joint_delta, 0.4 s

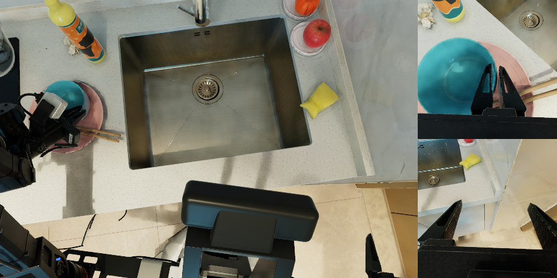R joints -2 0 1 -2 1 1, 141 -332 176, 91 -2 -41, -2 -100 1, 93. L joints 25 101 -20 -61 -42 31, 357 381 54, 73 -32 -61, -46 -88 -10, 6. Camera 205 33 716, 18 2 -98, 12 -99 0

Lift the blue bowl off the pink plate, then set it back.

R502504496501500500500 L496499498508502498494
